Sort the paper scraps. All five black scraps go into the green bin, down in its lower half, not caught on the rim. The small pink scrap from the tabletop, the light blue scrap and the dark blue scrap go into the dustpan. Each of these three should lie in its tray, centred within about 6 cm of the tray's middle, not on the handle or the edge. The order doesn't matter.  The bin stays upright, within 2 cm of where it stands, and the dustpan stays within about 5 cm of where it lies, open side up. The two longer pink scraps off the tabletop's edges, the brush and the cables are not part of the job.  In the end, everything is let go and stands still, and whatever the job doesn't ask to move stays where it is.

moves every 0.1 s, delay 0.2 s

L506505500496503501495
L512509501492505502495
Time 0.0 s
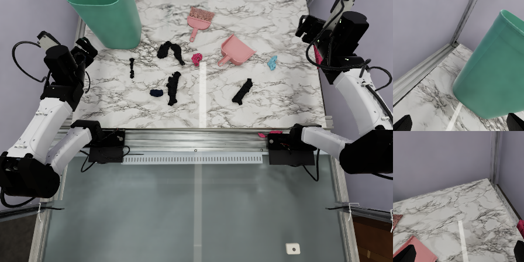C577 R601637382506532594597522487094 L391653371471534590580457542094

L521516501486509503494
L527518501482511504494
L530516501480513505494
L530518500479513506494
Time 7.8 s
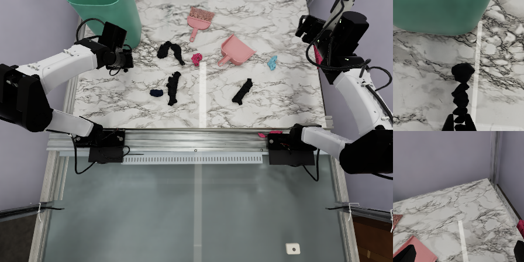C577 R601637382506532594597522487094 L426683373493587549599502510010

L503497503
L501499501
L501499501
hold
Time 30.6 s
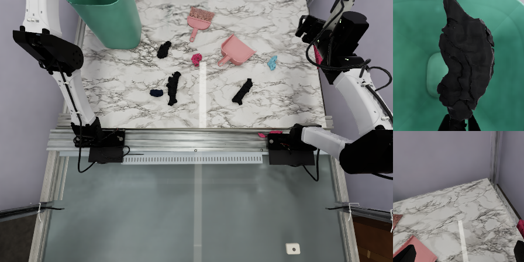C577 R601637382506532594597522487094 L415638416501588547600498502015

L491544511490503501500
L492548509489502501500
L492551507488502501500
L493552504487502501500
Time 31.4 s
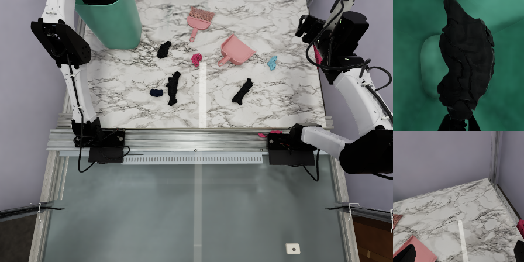C577 R601637382506532594597522487094 L413666419499597524600501500015

L495536496490501500500
L495532498492501500500
L495532497492501500500
L496530497493501500500
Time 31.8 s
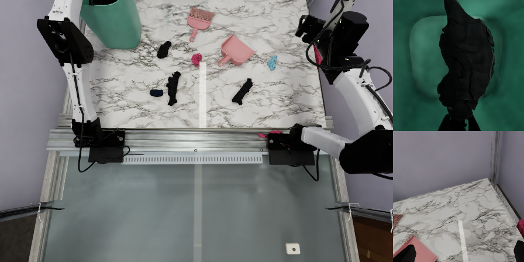C577 R601637382506532594597522487094 L412675417498599514600502500015

L496527497493501500500
L496525499494501499500
L496524500495501499500
L496522500495501499500
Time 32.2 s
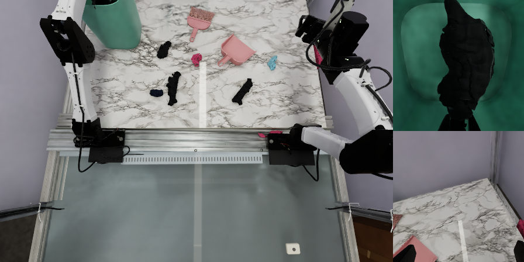C577 R601637382506532594597522487094 L412680415498600510600502500015

L496519500496501499500
L496520500496501499500
L496518501496501499522
L496516500497501499522
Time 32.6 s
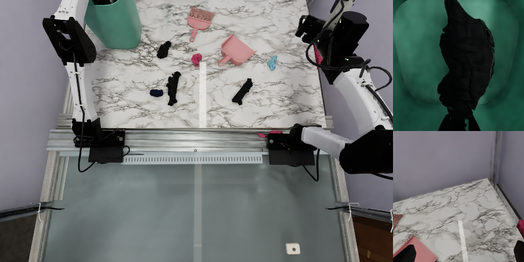C577 R601637382506532594597522487094 L412683415498600507600502500015

L496515500497501499516
L496511502
L496510501
L496510502
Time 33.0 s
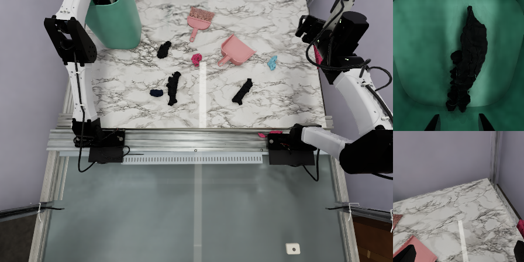C577 R601637382506532594597522487094 L412685414497600505600503500037

L497509502
L497507502
L499503502
L501498503
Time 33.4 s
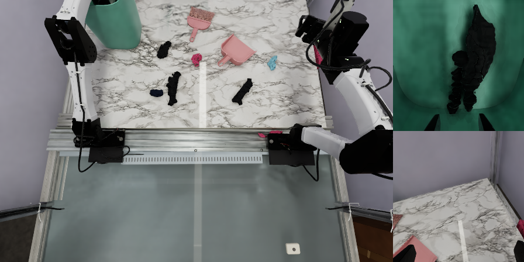C577 R601637382506532594597522487094 L411687414498600503600502499037

L501496503
L501497502
hold
hold
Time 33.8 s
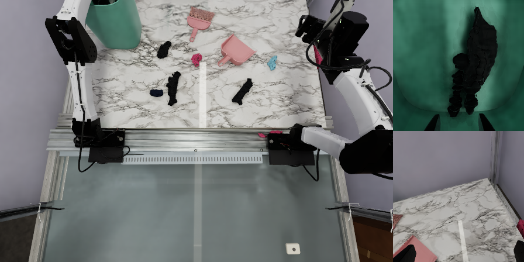C577 R601637382506532594597522487094 L411687415499600504600501499037

hold
L501486501503500500500
L501472503507500499500
L502450508514500498500
L502429514521501497500
L503411516527501496500
L502426513522501496500
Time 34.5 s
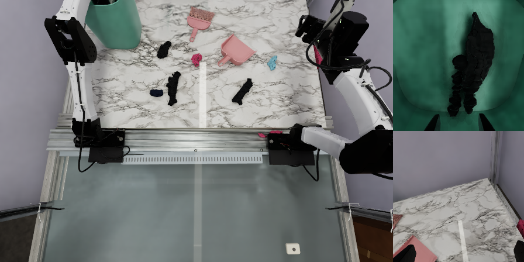C577 R601637382506532594597522487094 L412683416500600509600500499037

L502428513522501496500
L505433506519501496500
L509427502521502496500
L516416490521504496500
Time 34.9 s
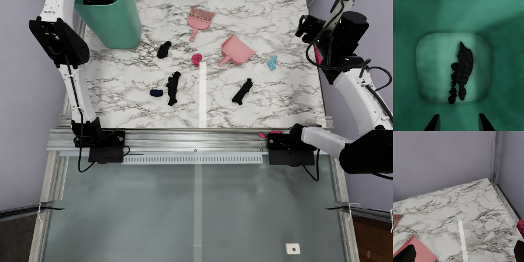C577 R601637382506532594597522487094 L413664420504596528600497497037

L514426490519503497500
L519429482516504498500
L527443473511505499540
L536448465509506499540
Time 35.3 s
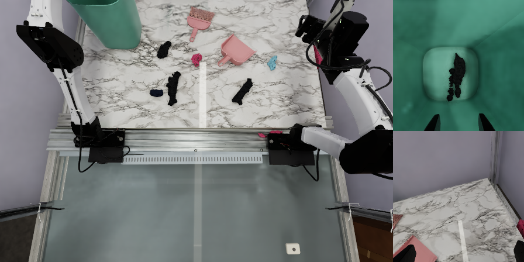C577 R601637382506532594597522487094 L414643418507590544600495495037

L540453459506506500527
L537458457505505501500
L533467460503503501500
L532486465499502502500
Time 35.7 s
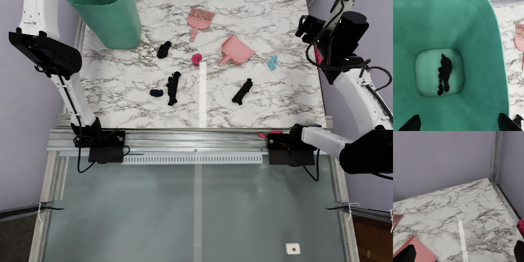C577 R601637382506532594597522487094 L426631408512587548599494485078

L532499468497501503500
L534506470495501504500
L531514476495500505500
L528517483496500504500
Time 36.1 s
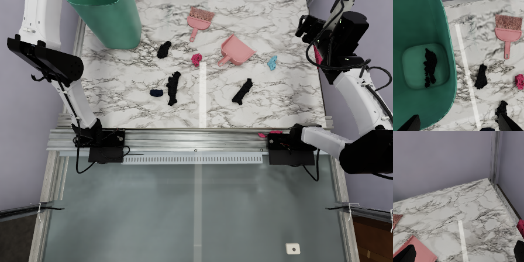C577 R601637382506532594597522487094 L438631398514589543598495479078

L524526488495499505500
L515515494499498503500
L514516501501498502500
L514523504501499502500
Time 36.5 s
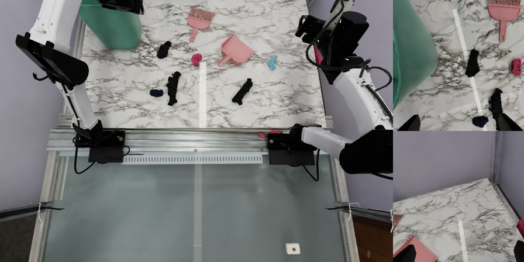C577 R601637382506532594597522487094 L447639392511593535597497476078

L517531505499500503500
L514521505
L516523507501500501500
L515532508500500502500
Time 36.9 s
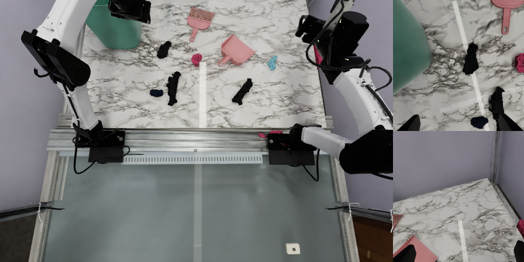C577 R601637382506532594597522487094 L451648391510595530597499474078

L516543507498501503500
L514534507
L514534507499500502500
L514534508500500502500
